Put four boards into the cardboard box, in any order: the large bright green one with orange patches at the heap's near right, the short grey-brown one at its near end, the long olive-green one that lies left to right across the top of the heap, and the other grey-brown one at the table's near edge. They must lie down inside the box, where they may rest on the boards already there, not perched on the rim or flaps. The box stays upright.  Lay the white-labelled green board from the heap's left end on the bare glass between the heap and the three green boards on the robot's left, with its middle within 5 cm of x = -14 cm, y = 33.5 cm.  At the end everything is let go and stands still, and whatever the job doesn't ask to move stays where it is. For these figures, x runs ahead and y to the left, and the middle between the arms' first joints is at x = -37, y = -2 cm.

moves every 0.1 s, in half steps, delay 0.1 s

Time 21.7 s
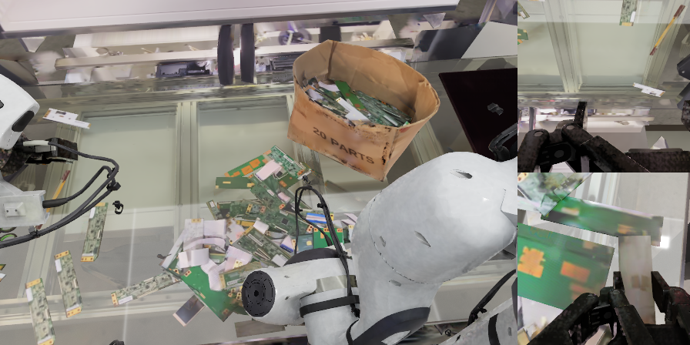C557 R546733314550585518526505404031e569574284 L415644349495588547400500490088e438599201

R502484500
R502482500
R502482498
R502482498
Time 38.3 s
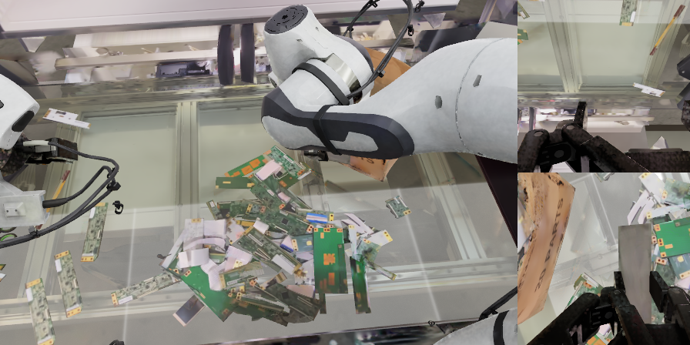C557 R540681383529596499474507404030e579573288 L415644349495588547400500490088e438599201

R552472613496514502490
R551476615496514504490
R553484617496512504490
R553492617496512504490
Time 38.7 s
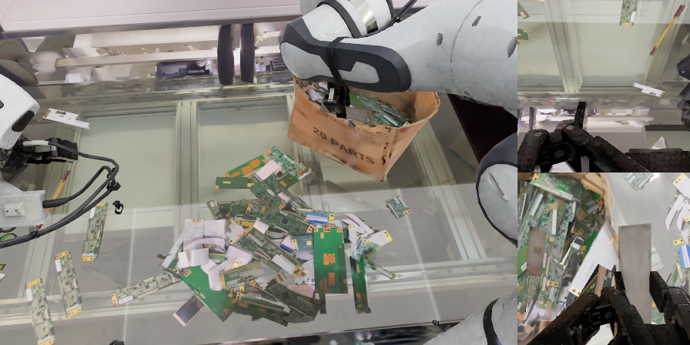C557 R551676407527596495464505407030e578578304 L415644349495588547400500490088e438599201

R553498615496512502490
R551498617496512502490
R550522609496514504490
R546546605496514504490
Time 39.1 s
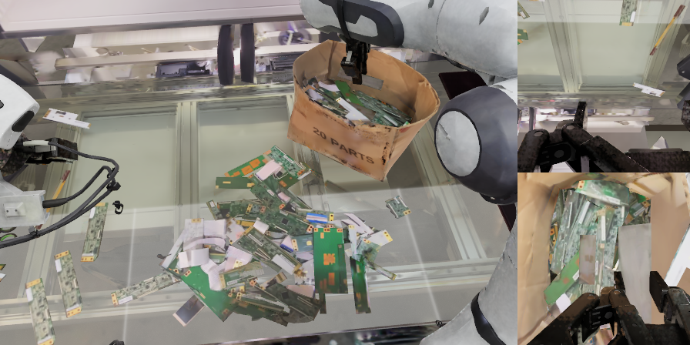C557 R563676431525596491456503410030e577588322 L415644349495588547400500490088e438599201

R530592569498506502490
R511616535
R497622506
R502614502
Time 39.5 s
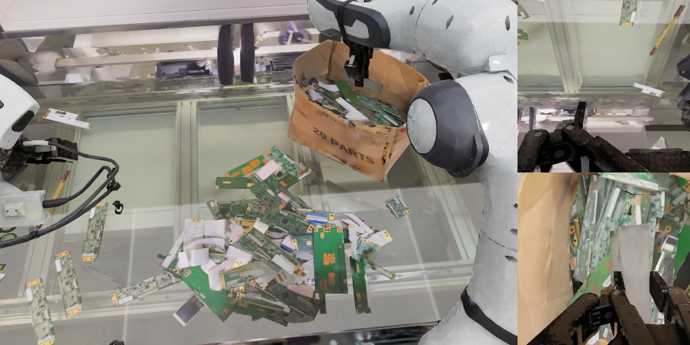C557 R568696443523597488452501412030e577602337 L415644349495588547400500490088e438599201

R502588502
R502566502
R500536502
R500528502
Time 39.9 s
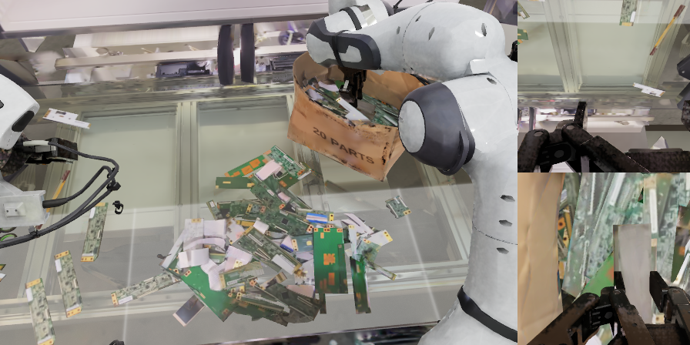C557 R569713443523597488452501412030e576607340 L415644349495588547400500490088e438599201

R502516502
R502506500
R502496500500500500516
R500498500500500500516
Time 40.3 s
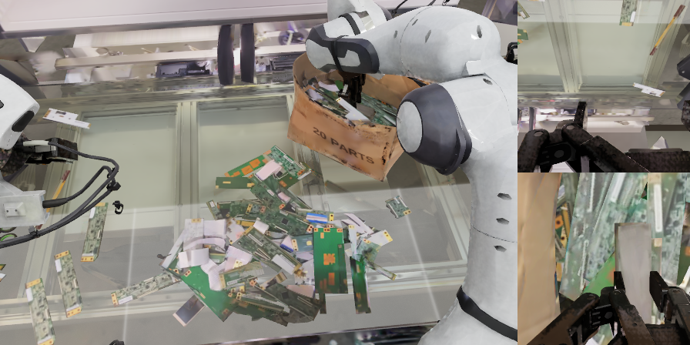C557 R569716443523597488452501412030e576608341 L415644349495588547400500490088e438599201

R500502498498500500516
R500502500500500500509
hold
hold
